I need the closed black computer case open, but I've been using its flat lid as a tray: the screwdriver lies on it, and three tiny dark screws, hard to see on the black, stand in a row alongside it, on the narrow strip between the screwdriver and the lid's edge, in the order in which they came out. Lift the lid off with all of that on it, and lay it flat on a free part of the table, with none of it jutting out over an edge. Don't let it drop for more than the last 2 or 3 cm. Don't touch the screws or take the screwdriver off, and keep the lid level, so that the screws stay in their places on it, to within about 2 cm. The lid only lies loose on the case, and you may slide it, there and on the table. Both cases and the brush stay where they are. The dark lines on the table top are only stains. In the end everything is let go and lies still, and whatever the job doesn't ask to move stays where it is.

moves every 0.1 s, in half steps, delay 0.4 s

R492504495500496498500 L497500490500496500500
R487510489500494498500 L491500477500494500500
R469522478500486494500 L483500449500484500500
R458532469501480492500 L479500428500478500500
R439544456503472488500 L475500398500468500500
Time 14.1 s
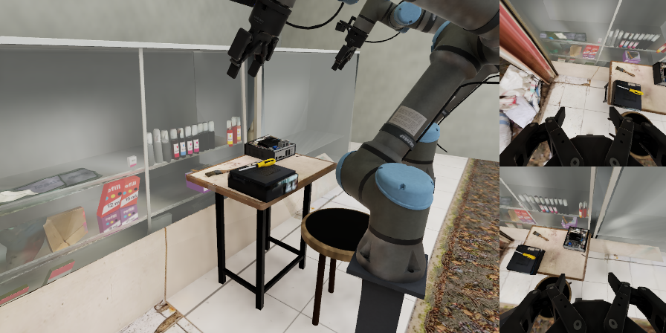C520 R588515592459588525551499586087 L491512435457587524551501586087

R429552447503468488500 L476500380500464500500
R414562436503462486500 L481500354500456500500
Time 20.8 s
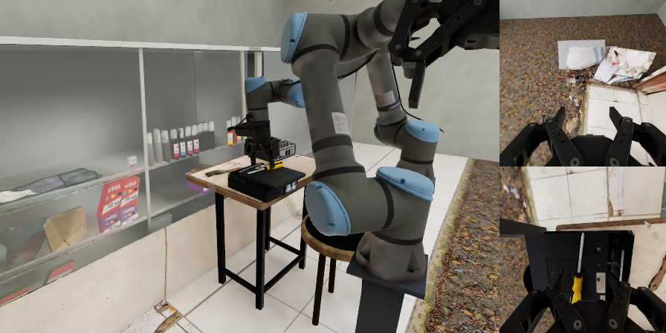C520 R509598514509599493427511568088 L544512311475587458416501553087

hold
R504492496504500504460
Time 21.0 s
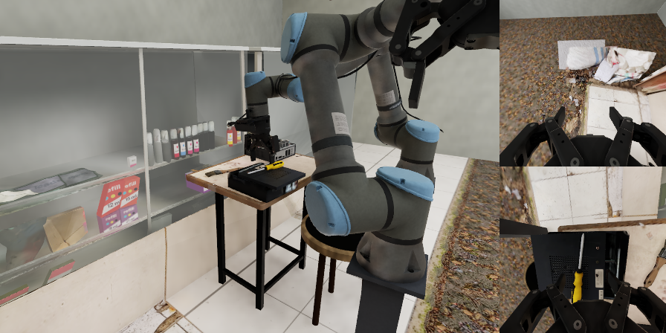C520 R509594514509599493427511568088 L544512311475587458416501553087

R509486491505500508460
R521480481513502515460
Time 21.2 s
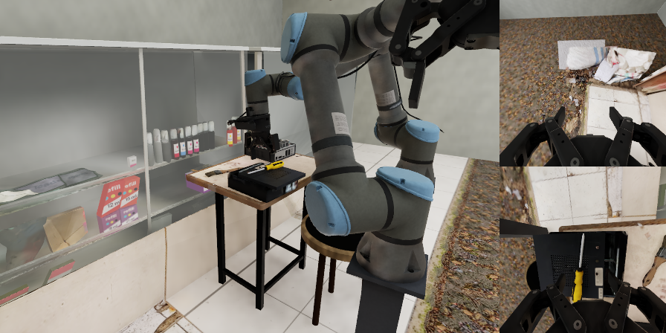C520 R509594514509599493427511568088 L544512311475587458416501553087

R530476474519502519477
R540478465528502528492
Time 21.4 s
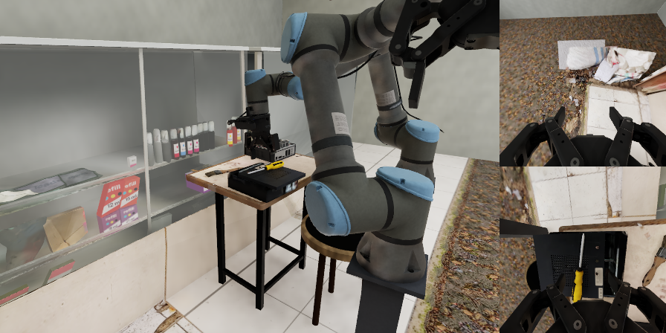C520 R509593514508599493427511568087 L544512311475587458416501553087

R545480459532500534500
R553490453537502541500
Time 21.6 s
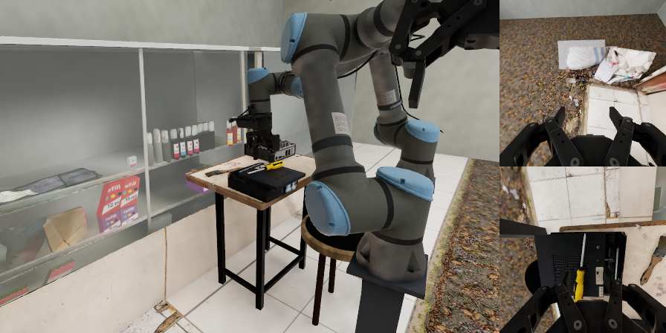C520 R510592513505600495427507568062 L544512311475587458416501553087

R555496451541502543500
R560500448545502547500
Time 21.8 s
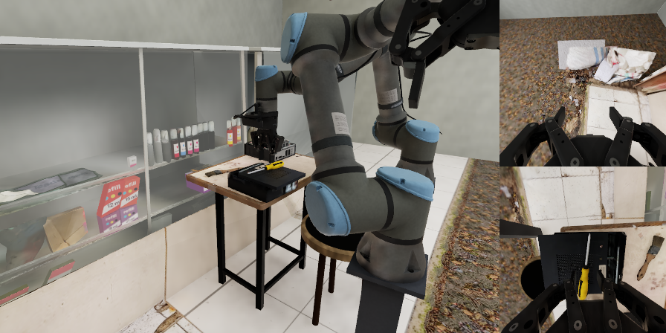C520 R512590512501600500427501568046 L544512311475587458416501553087

R558500448547500549500
R557500450547502551500
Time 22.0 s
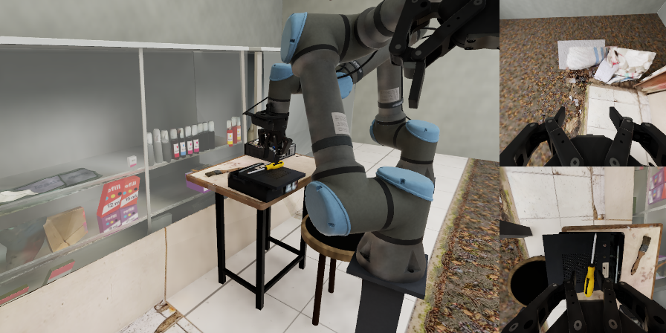C520 R517588507487598513428482567046 L544512311475587458416501553087

R555500451549502551500
R551506457549502551500
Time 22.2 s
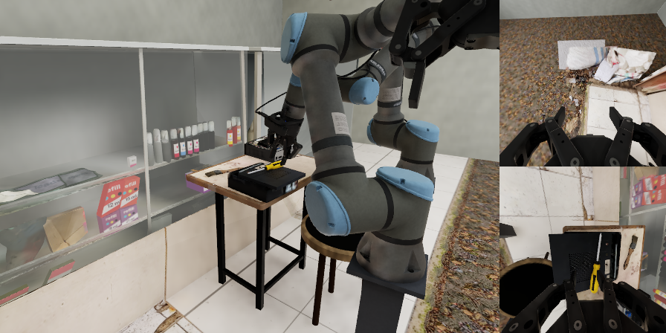C520 R522588503474593526432463564046 L544512311475587458416501553087

R547514459549500549500
R536526470545500547500
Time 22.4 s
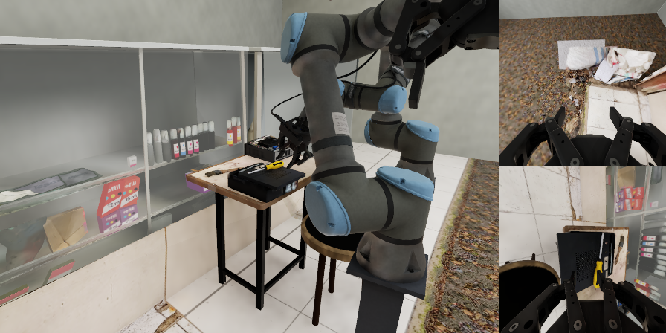C520 R527588499463586536437449559046 L544512311475587458416501553087

R530534474543500547500
R517540485539500543500
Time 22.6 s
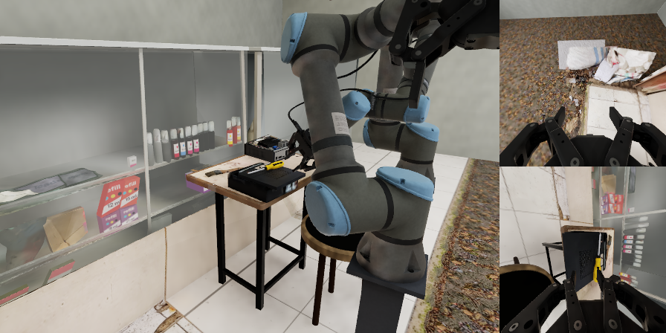C520 R533587493448568551451427547046 L544512311475587458416501553087

R509544491538500539500
R502542498530502532500
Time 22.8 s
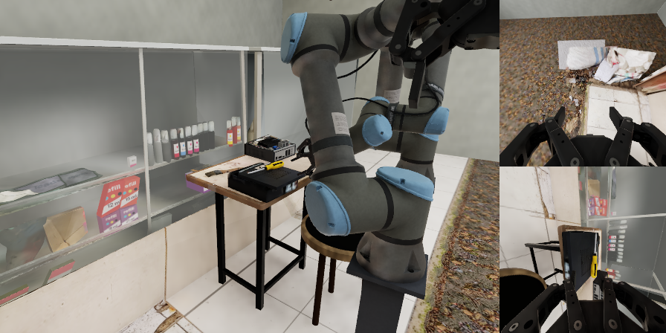C520 R537589490439551561463414535046 L544512311475587458416501553087

R500540498526500528500
R498530500517500519500
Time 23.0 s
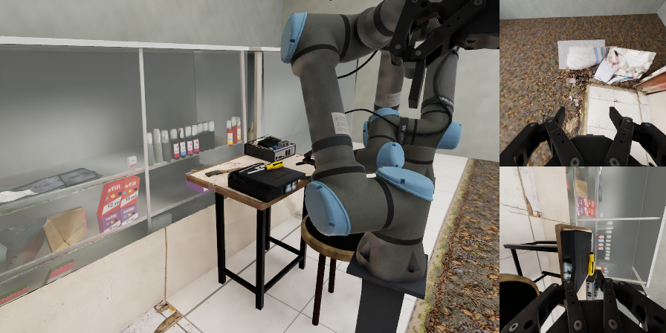C520 R539592488433533566476405522046 L544512311475587458416501553087

R496524504513500513500
R487512511504500506500
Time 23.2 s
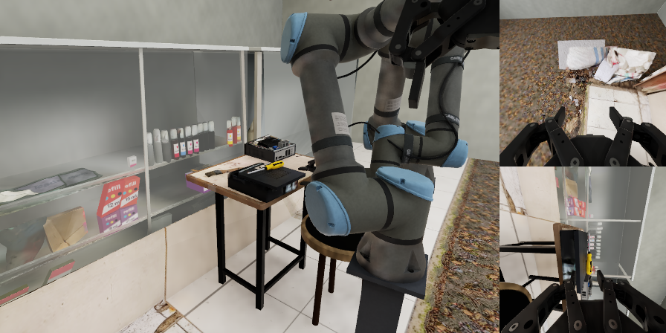C520 R540596488430517569487401511046 L544512311475587458416501553087

R479506521
R468502530
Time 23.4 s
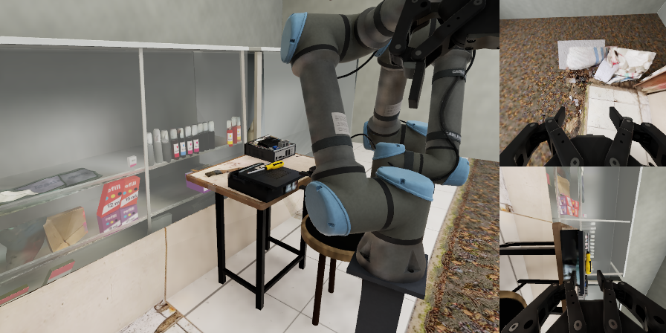C520 R540599488429506571496400503046 L544512311475587458416501553087

R464500534
R466500532
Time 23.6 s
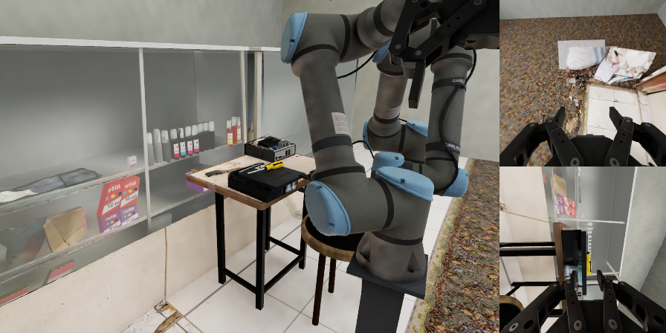C520 R539601488429501571499400500046 L544512311475587458416501553087

R470500528
R481500519
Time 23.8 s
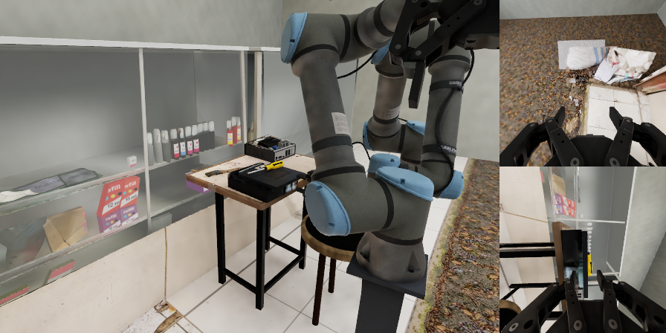C520 R537601490429500570500400500046 L544512311475587458416501553087

R489500513
R498500504
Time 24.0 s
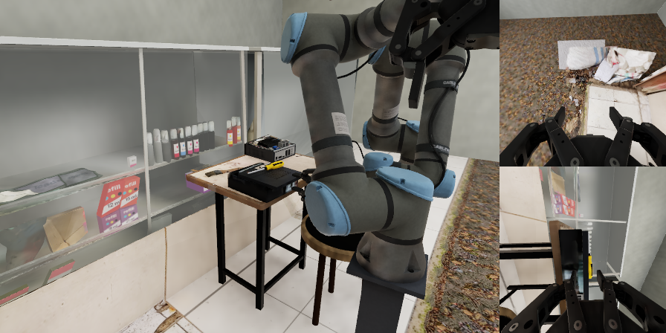C520 R534601493429500571500400500046 L544512311475587458416501553087

hold
hold
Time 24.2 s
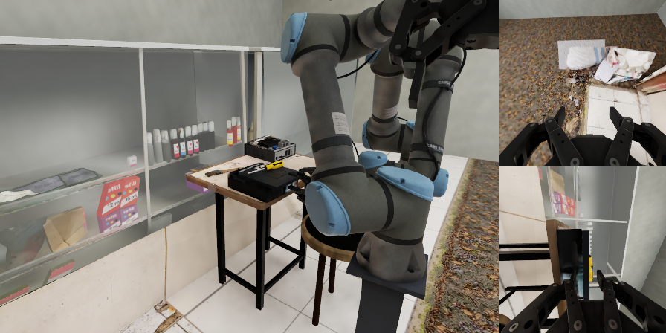C520 R531601495429500571500400500046 L544512311475587458416501553087

hold
R500498500500500500460
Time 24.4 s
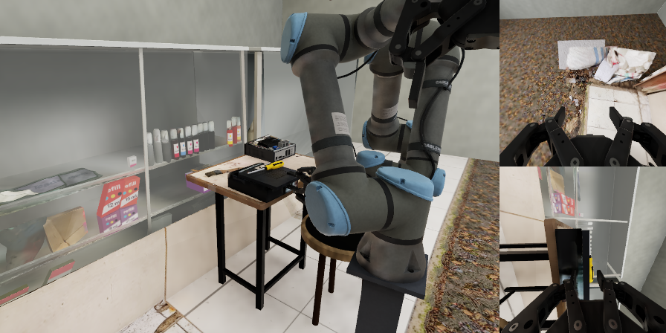C520 R530601496429500571500400500046 L544512311475587458416501553087

R500498500500500500460
R500496500500500500460
R500496500500500500472
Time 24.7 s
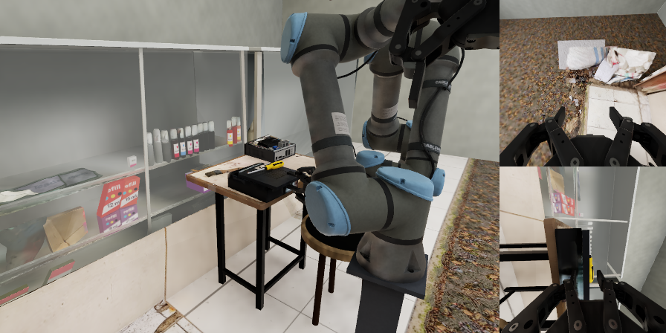C520 R530601496429500571500400500046 L544512311475587458416501553087

R500494500502500500487
R500492500502500500487
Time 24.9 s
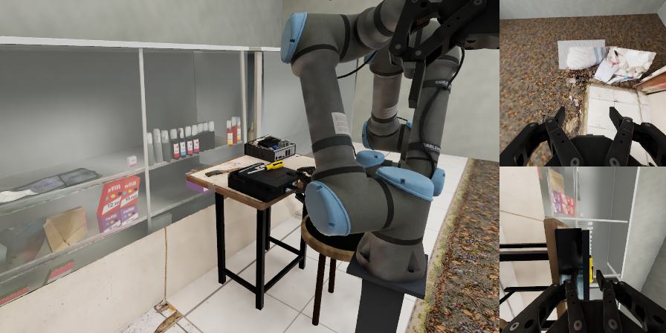C520 R530601496429500571500400500045 L544512311475587458416501553087

R500486500502500502487
R500484500
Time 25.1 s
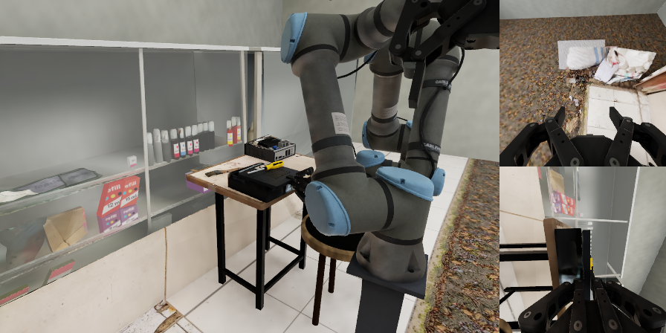C520 R530601496429500571500400500013 L544512311475587458416501553087

R498480500502500504490
R498480498502500506490
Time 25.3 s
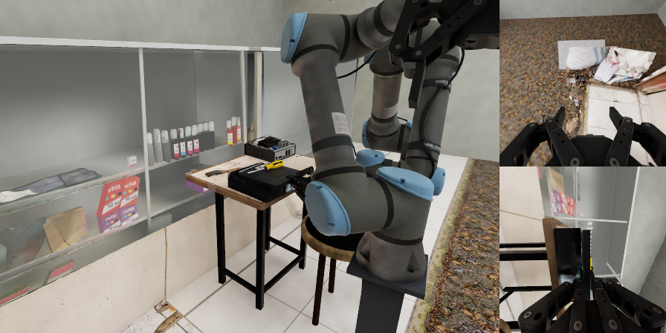C520 R530600496429500571500400499013 L544512311475587458416501553087

R498484498
R500490500502500504490
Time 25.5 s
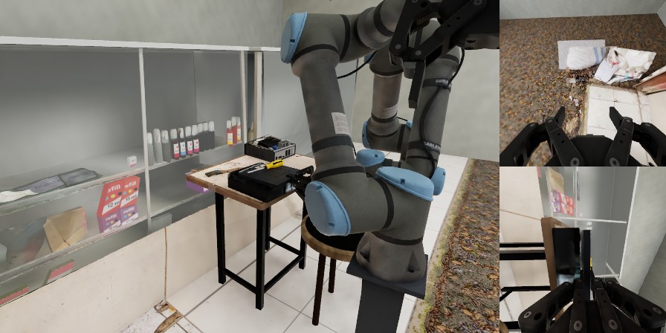C520 R531600496429499571500400499013 L544512311475587458416501553087

hold
hold
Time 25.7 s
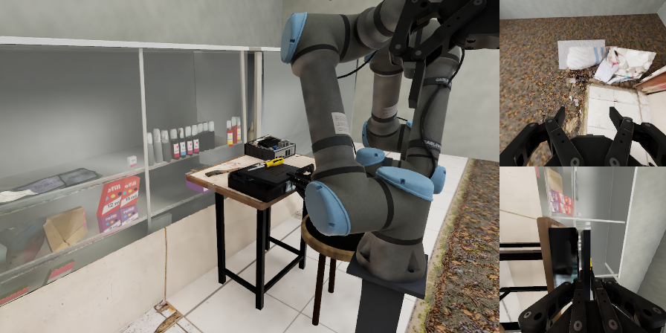C520 R530597496429498571501400498013 L544512311475587458416501553087

hold
hold
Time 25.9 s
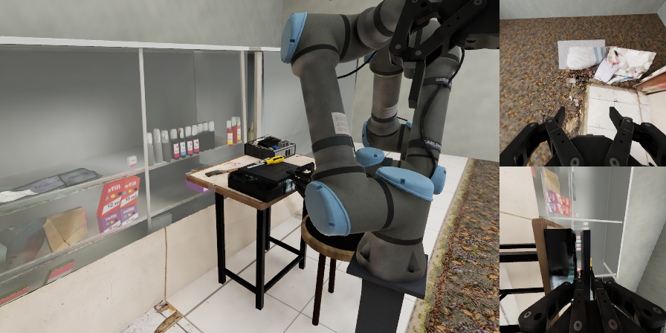C520 R530596496429496570503400497013 L544512311475587458416501553087

R502502502
R504500504
